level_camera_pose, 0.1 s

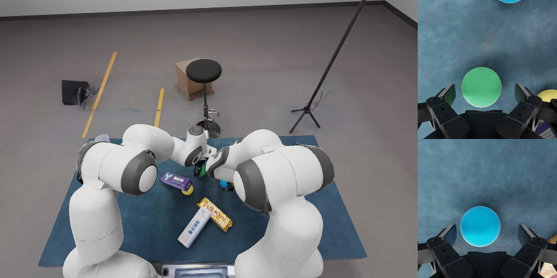R 69 1015 510, -18 98 -1, 2 -1 -100, 85. L -73 1016 588, 0 100 -1, -22 -1 -97, 85. Camera 1069, -2 79 62, 100 3 0
R517754377482598499502499400085 L482754397500600499478499403085

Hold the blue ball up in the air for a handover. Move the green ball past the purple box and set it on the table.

R516758380482598499503500400085 L482758398500600500478500402085
